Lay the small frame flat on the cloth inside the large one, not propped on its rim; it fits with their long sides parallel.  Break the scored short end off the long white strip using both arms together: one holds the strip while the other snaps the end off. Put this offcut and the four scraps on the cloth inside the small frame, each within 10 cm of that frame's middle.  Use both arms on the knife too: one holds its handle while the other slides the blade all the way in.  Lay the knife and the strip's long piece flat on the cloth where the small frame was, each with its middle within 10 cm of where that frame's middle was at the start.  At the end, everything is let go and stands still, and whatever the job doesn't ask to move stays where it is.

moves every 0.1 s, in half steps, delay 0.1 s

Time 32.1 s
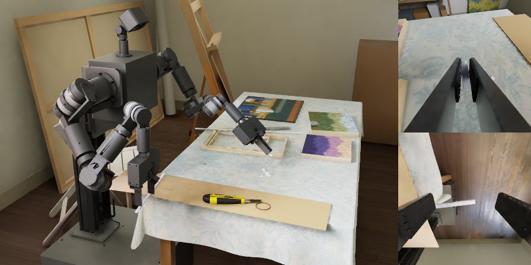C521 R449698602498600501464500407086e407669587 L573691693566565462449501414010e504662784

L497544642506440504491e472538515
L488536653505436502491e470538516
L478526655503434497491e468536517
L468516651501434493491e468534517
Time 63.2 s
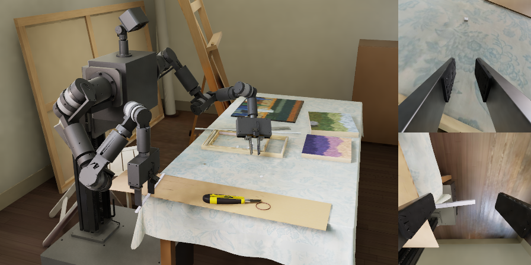C521 R449698602498600501464500407086e407669587 L562702709503574433401493488026e510662804

L515518364499480494500e486474397
L504506375498486490500e484470406
L495496392498490490500e483472424
L489492419498496490500e486476445
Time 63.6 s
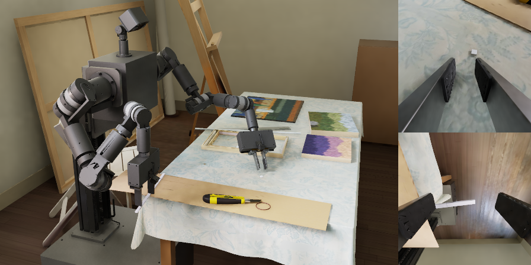C521 R449698602498600501464500407086e407669587 L565706681517572433404497473026e507657784

L491492451497498493500e490486469
L497496484e497494488
hold
hold
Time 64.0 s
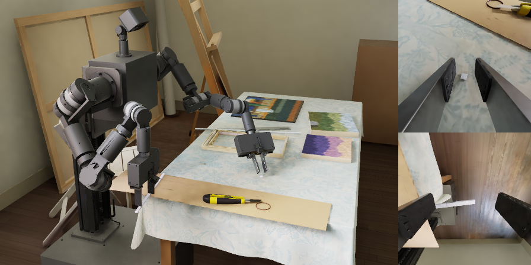C521 R449698602498600501464500407086e407669587 L563704672521570432404501472026e505655777

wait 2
L500504500
L501508502
L501510502e515488509
L500508500501502502500e518484511
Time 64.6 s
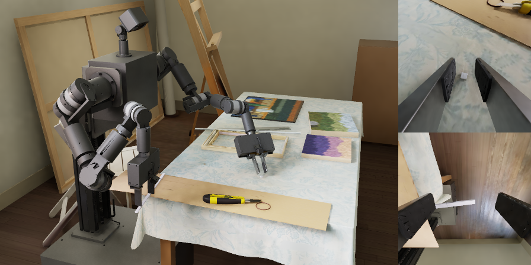C521 R449698602498600501464500407086e407669587 L563705672520571432404501472026e505655777

L503506503
L503504501
L500506500
hold
